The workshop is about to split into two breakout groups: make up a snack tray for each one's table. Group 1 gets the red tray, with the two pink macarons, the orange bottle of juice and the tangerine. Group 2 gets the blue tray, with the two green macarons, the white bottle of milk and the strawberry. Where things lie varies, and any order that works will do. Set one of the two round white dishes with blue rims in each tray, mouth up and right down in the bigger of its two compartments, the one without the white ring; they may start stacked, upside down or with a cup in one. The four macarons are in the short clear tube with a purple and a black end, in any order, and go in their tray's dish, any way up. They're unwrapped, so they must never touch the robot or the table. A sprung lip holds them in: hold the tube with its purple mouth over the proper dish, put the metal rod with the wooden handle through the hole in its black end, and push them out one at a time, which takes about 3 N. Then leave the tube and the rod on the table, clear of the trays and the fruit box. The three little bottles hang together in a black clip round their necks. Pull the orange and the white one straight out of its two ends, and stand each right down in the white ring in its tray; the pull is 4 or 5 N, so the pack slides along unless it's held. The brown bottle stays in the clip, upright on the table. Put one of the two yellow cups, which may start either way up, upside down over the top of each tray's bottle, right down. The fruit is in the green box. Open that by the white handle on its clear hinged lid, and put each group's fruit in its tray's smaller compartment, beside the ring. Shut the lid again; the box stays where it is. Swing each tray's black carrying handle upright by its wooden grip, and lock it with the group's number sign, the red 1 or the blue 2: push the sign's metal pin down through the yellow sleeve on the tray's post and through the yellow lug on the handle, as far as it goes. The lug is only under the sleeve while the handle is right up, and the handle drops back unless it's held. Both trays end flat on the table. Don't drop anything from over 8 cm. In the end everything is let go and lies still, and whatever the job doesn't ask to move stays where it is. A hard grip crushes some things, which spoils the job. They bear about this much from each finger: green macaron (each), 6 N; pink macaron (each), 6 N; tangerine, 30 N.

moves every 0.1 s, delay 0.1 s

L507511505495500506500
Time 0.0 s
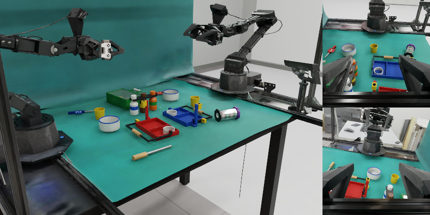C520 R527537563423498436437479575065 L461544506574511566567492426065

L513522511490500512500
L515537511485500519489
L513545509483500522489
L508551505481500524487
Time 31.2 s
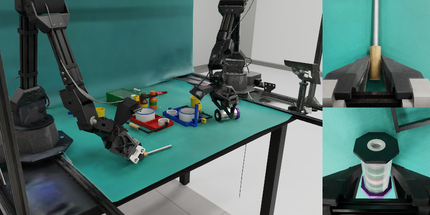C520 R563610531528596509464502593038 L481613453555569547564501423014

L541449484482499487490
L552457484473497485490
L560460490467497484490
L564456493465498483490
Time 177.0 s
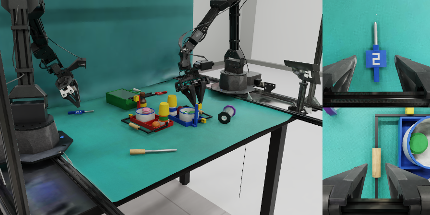C520 R534606543527590466422500438025 L412606547542589514525503403054

R505521489499500502500 L498527500499499500500
R501511493 L499517500
R500504497 L500512497
L501509496
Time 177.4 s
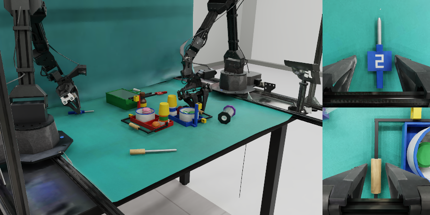C520 R536612540526590466422499437025 L411612548542589515526504404054

L501508495
L501507495
L501507495
L501505495
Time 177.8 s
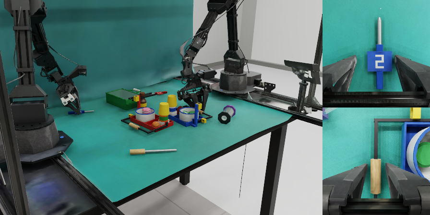C520 R536613540526590466422499437025 L411613548542589515526504404054

L501504496
L501503496
L500502497
hold
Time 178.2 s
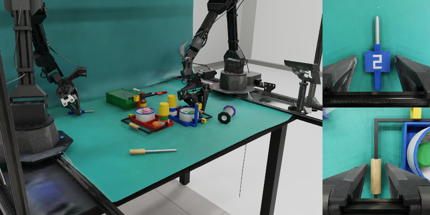C520 R536613540526590466422499437025 L411614547542590514526502404054

hold
hold
R500500500500500500481 L500500500500500500472
R500500500500500500481 L500500500500500500472
R499500500500500500491 L500500500500500500484
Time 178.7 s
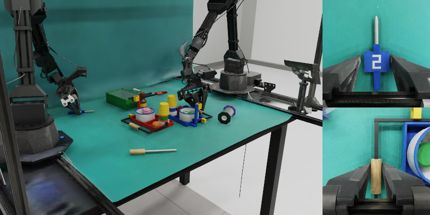C520 R536613540526590466422499437012 L411614547542590514526502404035

R500500500500500500494 L500500500500500500492
R500500500500500500495 L500500500500500500492
R500500500500500500495 L500500500500500500492
R499493499499500502490 L501473510505502500490
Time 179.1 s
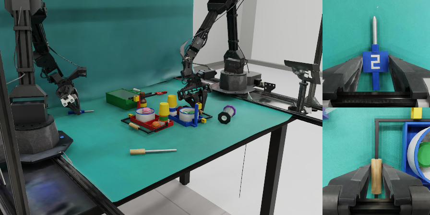C520 R536613540526590466422499437012 L411614547542590514526502404035

R498486499498500503490 L502445521509504501490
R497482498497500504490 L514428517508513500490
R497481498497500504490 L526426506505521499490
R497480498497501504490 L535429492500529499490
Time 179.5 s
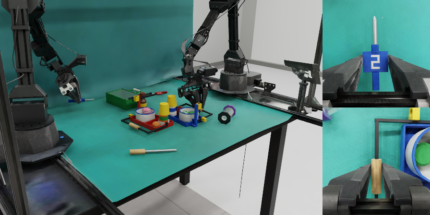C520 R536609540524590464422495437012 L413599550544589513517506402035

R497479498497501504490 L536428487499532500490
R494477496497501505490 L535434485496535506490
R492476494497501505490 L535440484495537511490
R491477494497500505490 L538452492496535518490
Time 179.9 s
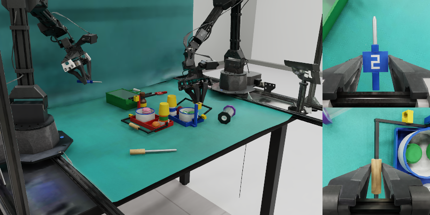C520 R535602539519590461422490438012 L427576544541590486471498404035

R490477492497500505490 L541463500498532522490
R489478491497500505490 L546467506503528525490
R488478491496500505490 L550466508508525527490
R487478490496500505490 L555463503512522527490
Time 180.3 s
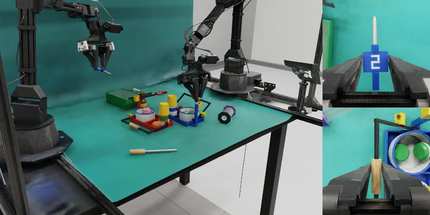C520 R533597538516590459423486438012 L440566545510596476443486419035

R485479489496500505490 L559460498514520526490
R484481488496501505490 L561462490517518525490
R483481487496501505490 L561467483518516525490
R482484487497501505490 L563476476521517524490
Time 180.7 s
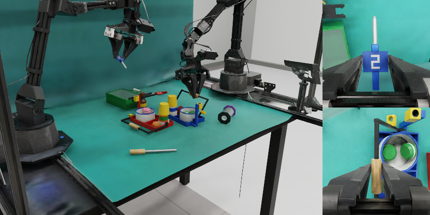C520 R530592535513589456424481438012 L463554542469595495429473434035

R482487487497501504490 L564483471522518523490
R481490487497501504490 L563489467523521521490
R481491487497501504490 L562493465523523519490
R481493487497501505490 L560492462524524517490
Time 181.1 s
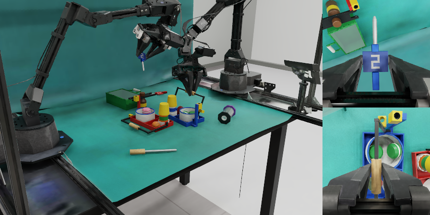C520 R526589532510588454425477439012 L483552532448582524423467445035

R482494487497501505490 L559490458524524515490
R484496490497501504490 L555489452524523513490
R487497492497501504490 L553488449524523511490
R491498494498500503490 L549490448525523508490
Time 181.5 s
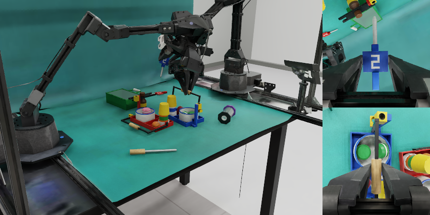C520 R522587529506587451426471440012 L506553513446556563416462462035

R493499496 L547492449525524505490
R494499497 L546505477522522494490
R495500498 L546521504518521485490
R495499498 L539531532510516478490
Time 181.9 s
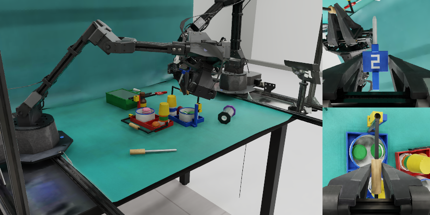C520 R521587528505587450426470440012 L521556500465539585408468477035

R495499498 L533535545503512474490
R496500499 L524533542499507478490
R497500499 L517531532498504483490
L511515516500502488490
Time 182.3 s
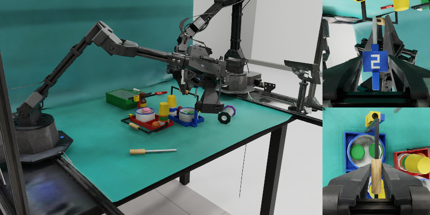C520 R520587528505586450426469440012 L531573514488544589401495489035

L508501506501502491490
L506492500502502494490
L504489500502501496490
L503489500501501496490
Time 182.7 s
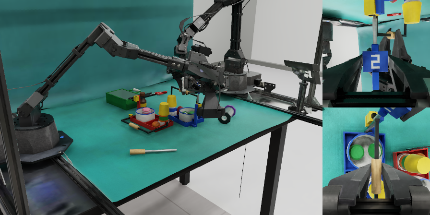C520 R520587528504586450426469440012 L532576515490544589401500490035

L503489499501501496490
L503489499501500496490
L502490499500500497490
L502490499
